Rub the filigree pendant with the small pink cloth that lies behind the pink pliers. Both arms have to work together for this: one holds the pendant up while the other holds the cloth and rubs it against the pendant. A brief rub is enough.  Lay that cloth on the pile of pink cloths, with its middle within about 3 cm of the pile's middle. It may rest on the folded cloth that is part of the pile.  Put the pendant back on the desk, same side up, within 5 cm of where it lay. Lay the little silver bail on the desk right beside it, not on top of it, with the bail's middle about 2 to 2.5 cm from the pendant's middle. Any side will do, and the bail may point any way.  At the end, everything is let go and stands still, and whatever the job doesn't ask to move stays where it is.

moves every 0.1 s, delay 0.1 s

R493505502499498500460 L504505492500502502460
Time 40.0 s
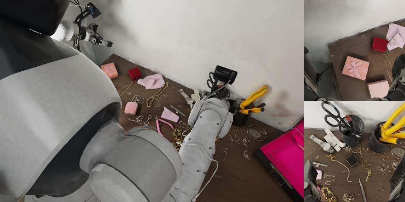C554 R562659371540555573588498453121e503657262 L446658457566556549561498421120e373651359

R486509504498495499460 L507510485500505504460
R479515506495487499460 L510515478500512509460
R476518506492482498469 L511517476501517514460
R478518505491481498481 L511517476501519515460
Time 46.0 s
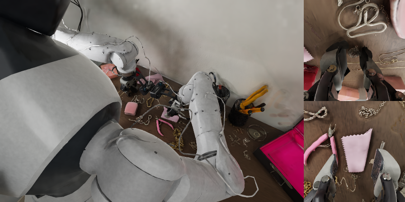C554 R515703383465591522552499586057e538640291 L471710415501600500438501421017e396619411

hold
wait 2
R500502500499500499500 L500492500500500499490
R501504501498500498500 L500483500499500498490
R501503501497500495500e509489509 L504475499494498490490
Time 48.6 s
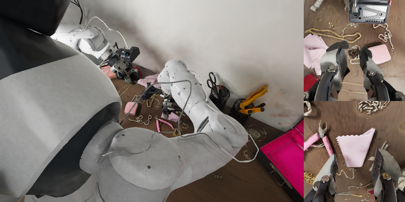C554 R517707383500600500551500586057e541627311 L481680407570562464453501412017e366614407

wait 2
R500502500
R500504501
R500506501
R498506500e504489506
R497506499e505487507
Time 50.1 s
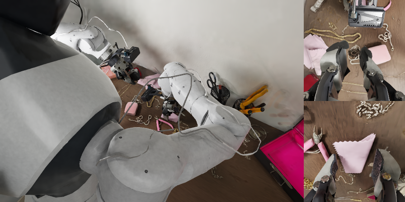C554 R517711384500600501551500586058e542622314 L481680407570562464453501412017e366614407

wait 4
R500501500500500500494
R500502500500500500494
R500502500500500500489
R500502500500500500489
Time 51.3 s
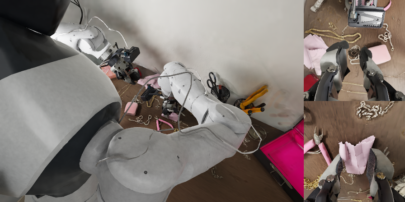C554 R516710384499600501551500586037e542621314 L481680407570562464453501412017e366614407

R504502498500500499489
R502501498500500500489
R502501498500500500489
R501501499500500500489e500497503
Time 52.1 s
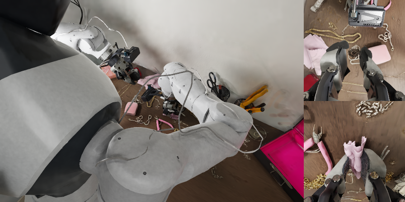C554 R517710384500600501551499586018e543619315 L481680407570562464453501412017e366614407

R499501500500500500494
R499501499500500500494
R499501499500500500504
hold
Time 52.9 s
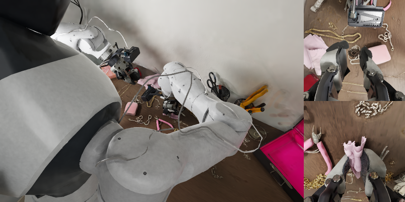C554 R517710384500600501551499586018e543619315 L481680407570562464453501412017e366614407

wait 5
R499491499501500501490 L502498499
R498481499501500503490 L503496497
R498474503507500511490 L505492495499500498490
R498471507512500518490 L507490495498500496490
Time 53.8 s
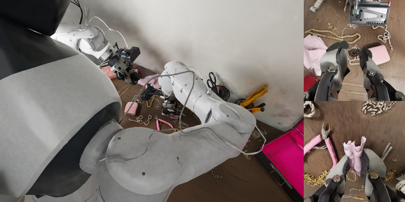C554 R515707383494600502551501586017e545618312 L482679406570561463453500411017e366614407

R499473504513501520490 L508489494497499495490
R496474505513501520490 L509490492497499494490
R493477504513501521490 L510491490497499494490
R491478505513501521490 L510493490497499495490
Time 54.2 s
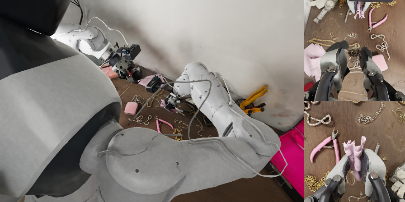C554 R512696385466592521551500586017e553617299 L485675403575555462455501411017e365615407

R490479505512501521490 L511494490497500495490
R488480506512500521490 L511496492498500495490
R487484508512501521490 L510499494498499495490
R485487508512501521490 L508500494498499496490
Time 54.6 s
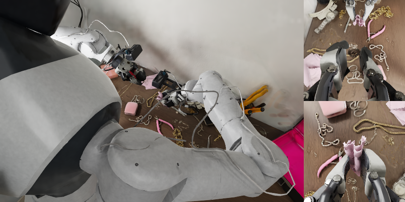C554 R507687388439571536551500586017e554620291 L489672400579548461455501410017e366617406

R483490508511501519490e496509496 L507502495498499497490
R482493509510501518490e495508502 L507502496
R484497507506500510490 L505502498
R486500506 L504502498
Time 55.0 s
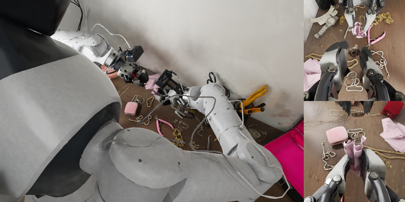C554 R500682392424546546552500585017e552624289 L492673398581544461457501410017e367619405

R491499504 L503502499
R496498501
R499500500
hold
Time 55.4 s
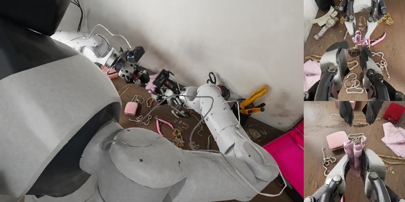C554 R497682393424545546552500585017e551625291 L493673398581544461457500410017e368620405

R497499503502496499490
R494497505504492498490
R493495508504491498490
R494495509504491498490e500488524
R495499508503494498490e501486520
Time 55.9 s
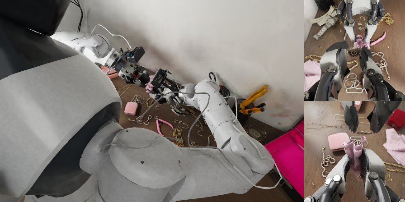C554 R494682394420545540542495590017e550625295 L493673398581544461457500410017e368620405

R496502506501498499490
R496503504
R496504503
R497499501e503489507
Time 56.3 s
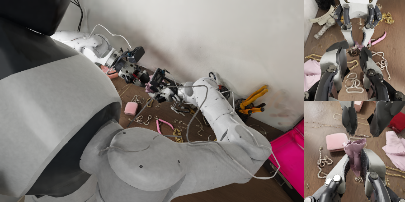C554 R493683396419545538540493592017e550622300 L493673398581544461457501410017e368620405

R499494500e506484505
R502490499
R503489501
R500494502
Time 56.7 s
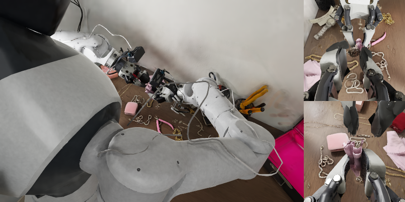C554 R493683395419545538539494592017e551618301 L493673398581544461457501410017e368620405

R498499503e501491507
R496502503e500491510
R496504503
R498499502
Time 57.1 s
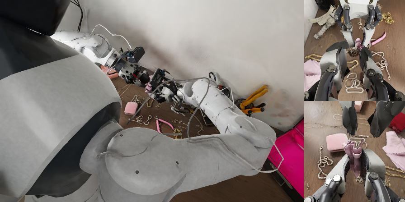C554 R493684396419545538540494592017e552616302 L493673398581544461457501410017e368620405

R500493501
R501490500
R502489500e505486502
R500494502e503488506
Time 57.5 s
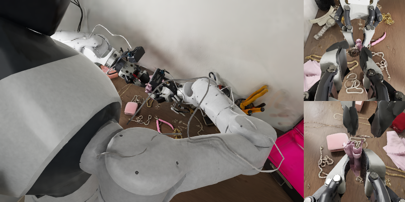C554 R493683395419545538540494592017e552616303 L493673398581544461457500410017e368620405

R498499503
R495502504
R495504503
R497500501
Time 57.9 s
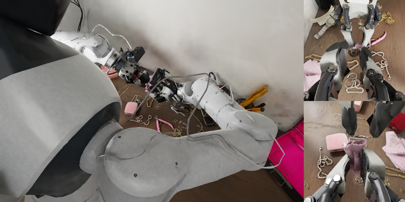C554 R493683396419545538540493592017e552613304 L493673398581544461457501410017e368620405

R499495499e502490503
R501491500e504487503
R503489500
R500494502
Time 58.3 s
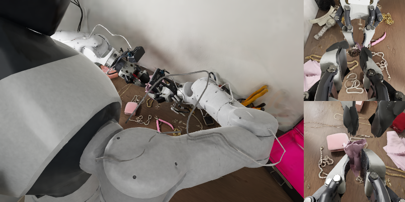C554 R493683395419545538540494592017e553611305 L493673398581544461457501410017e368620405

R497498503
R497500503
R496502502
R495504502e497496508
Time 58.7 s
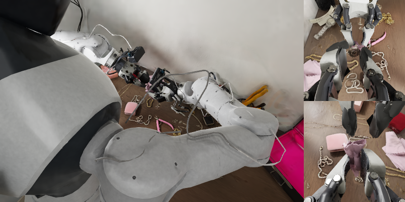C554 R493683396419545538540494592017e553611306 L493673398581544461457501410017e368620405

R496503502e498494508
R498500501
R499496503
R499496503
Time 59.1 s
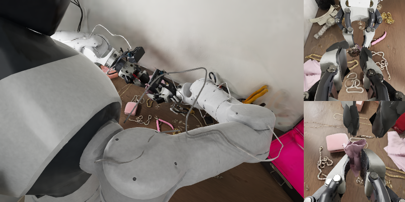C554 R492684396419545538539494592017e552610307 L493673398581544461457501410017e368620405

R499497503
R500500500
hold
hold
hold
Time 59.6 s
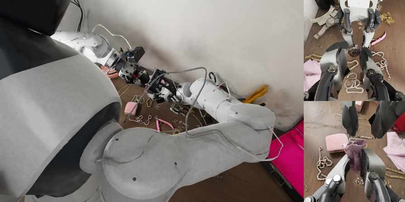C554 R492684396419545538539493592017e552610308 L493673398581544461457501410017e368619405

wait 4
R505501503 L490498501
R511501505 L480495502
R519503510 L471503509504501506490
R523504513 L468510514507503511490
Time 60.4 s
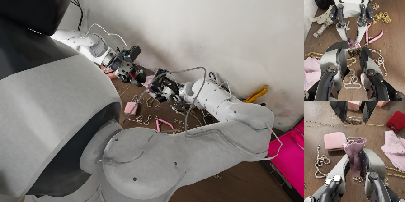C554 R495684397419544538539493592017e551610309 L488672398580545461456501410017e365617405

R527506517497504495490 L474514518511505515490
R529507519495508491490 L480518519514506519490
R528503522495511489490 L487519517515506519490
R527501524495512488490e501483507 L490520516514506519490
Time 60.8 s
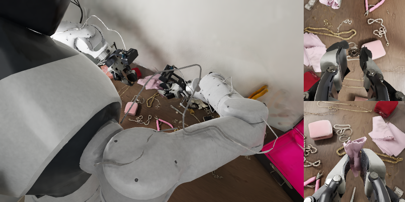C554 R506687404426553542546495589017e549609312 L477680405564569465449504414017e364612408

R521501525495512488490e498484511 L491523515514506519490
R519505526494511487490 L492524517514506519490
R509506527494511488490 L494526514514506520490
R505507530495511487490 L496526514514506520490
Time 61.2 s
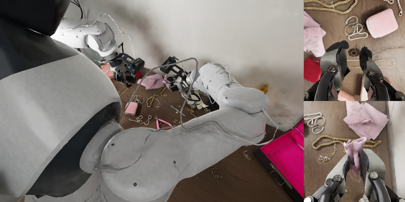C554 R515689414445568549561493579017e548605316 L473690410537590477440504420017e374613411

R495507526495509489490 L496526511514506519490
R490506523496509491490 L496527511514506519490
R488506517497507493490 L497528508512505517490
R487505512497505494490 L499527507509504513490
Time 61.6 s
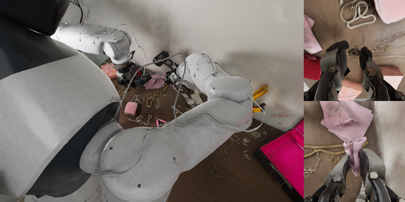C554 R514693424464578550570488570016e543604323 L471701414509599494432502426017e389616413

R489505507498503497490 L498522505505501507490
R491503505 L498516504502500503490e510498500
R498502503 L497509503e504496502
R499501501 L498503504
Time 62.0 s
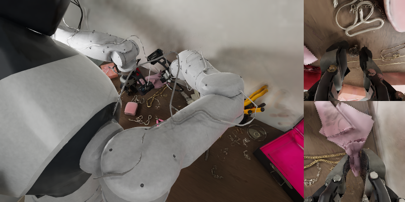C554 R510694427468580550572486568016e539605327 L471709415501600500430500428017e397618412

L499500503
L499500502
L499500503
L499500503
L499500502
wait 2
L499500501500500500518
L499500501500500500518
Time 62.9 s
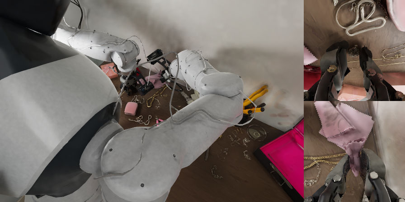C554 R510695427468581550572486568016e539605327 L471709416500600500430500428019e398617412

L500500500500500500513
hold
L499491499
L498483499e496486507
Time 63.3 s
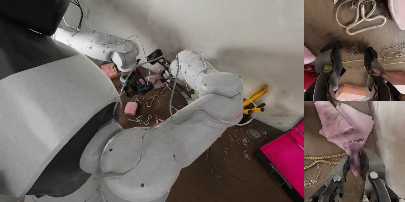C554 R510695427468581550572486568016e539605327 L471709416500600500430500428033e397616412

L490474501e485480510
L480469502
L467471506500496500500
L459473510500492499500
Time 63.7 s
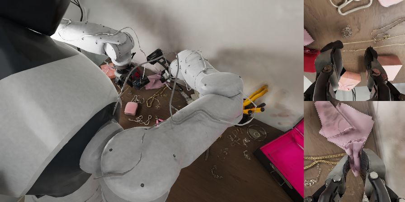C554 R510695427468581550572486568016e539605327 L464699416500600500431499427033e390610415

L462480514501484499500
L470486512501478500500
L473490512500477500500
L473492515500477500500
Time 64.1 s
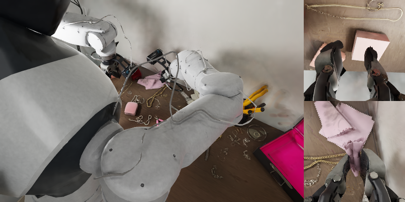C554 R510695427468581550572486568016e539605327 L450691421500600500452500412033e375604415

R496502504499501497490 L474493518500477500500e479486496
R491504508498501494490 L475494519500476500500e481487496
R482506512496501490490 L477495523500476500500
R480510514495502486490 L479497525500476500500
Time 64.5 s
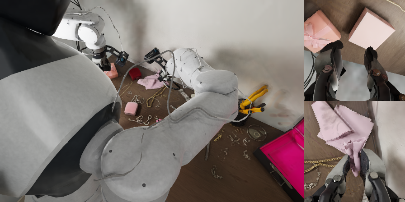C554 R508696430475584549573483567016e535605330 L439689429500600500485500401033e367600414

R477512514495501485490 L482499529500476500500
R479514512494501485490 L484501529500476500500
R485514510495502488490 L489502530501477500500
R488513508497502490490 L493503530500478500500
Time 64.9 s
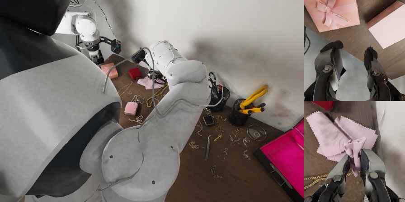C554 R500700435494591542570474566016e519607339 L432688440500600500520500402033e364598413

R494512504498501493490 L499503524500486500500
R495510502499500497490 L501503520500493500500
R500506500 L502502510
R501503500 L501500504
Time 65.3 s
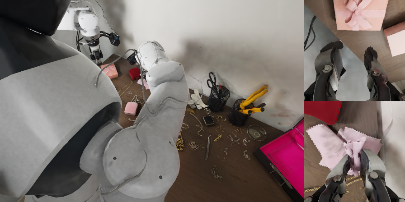C554 R497704437502592540569470566016e508611342 L431690449500600500537500407033e367599413

L502499500
L502499499
hold
hold
